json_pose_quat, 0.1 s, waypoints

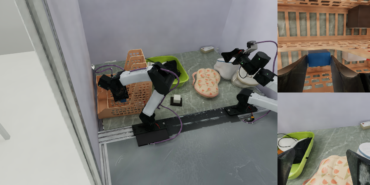R 210 -252 301, 98 10 19, 15 -96 -22, 89. L 197 423 86, 61 -21 -76, -6 -97 22, 39. Camera -667 522 923, 72 -17 -67, -23 -97 -1
{"right": {"position": [0.210, -0.252, 0.301], "rotation": [0.130, -0.633, 0.040, -0.762], "gripper": 0.089}, "left": {"position": [0.197, 0.423, 0.086], "rotation": [0.115, 0.938, 0.006, 0.327], "gripper": 0.039}}

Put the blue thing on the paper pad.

{"right": {"rotation": [0.132, -0.636, 0.034, -0.760], "gripper": 0.090}, "left": {"position": [0.192, 0.421, 0.128], "rotation": [0.118, 0.937, 0.013, 0.328], "gripper": 0.000}}
